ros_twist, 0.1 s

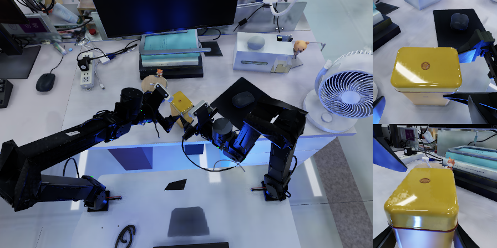R 284 -18 90, 76 64 -12, 65 -76 0, 57. L 279 41 128, 48 -69 -55, -82 -58 1, 87. Camera -157 -8 826, 47 -1 -88, -6 -100 -2

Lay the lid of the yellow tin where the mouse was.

right_twist: {linear: {x: 0.000, y: 0.000, z: 0.000}, angular: {x: 0.00, y: 0.00, z: 0.00}}
right_gripper: {position: 0.044}
left_twist: {linear: {x: 0.030, y: -0.031, z: -0.005}, angular: {x: 0.00, y: 0.00, z: 0.00}}
left_gripper: {position: 0.087}
